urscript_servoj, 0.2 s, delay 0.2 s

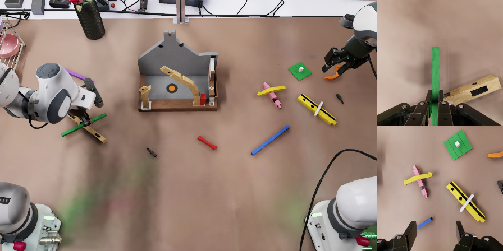R joints 7 -11 -14 -133 14 121 -15, 474 -530 261, 0 25 -97, 3 -97 -25, 61. L joints -6 7 -15 -155 -6 165 46, 392 383 41, 2 -7 -100, -87 -50 2, 11. Camera -188 0 1147, 45 -2 -89, -1 -100 1
servoj([0.1282, -0.1855, -0.2435, -2.3249, 0.2360, 2.1089, -0.2574]) # right
rq_move(79) # right
servoj([-0.1000, 0.1239, -0.2580, -2.7022, -0.0996, 2.8802, 0.8014]) # left
rq_move(222) # left

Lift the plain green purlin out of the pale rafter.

rq_move(81) # right
servoj([-0.0684, -0.0209, -0.2969, -2.7060, -0.1552, 2.7405, 0.8603]) # left
rq_move(254) # left
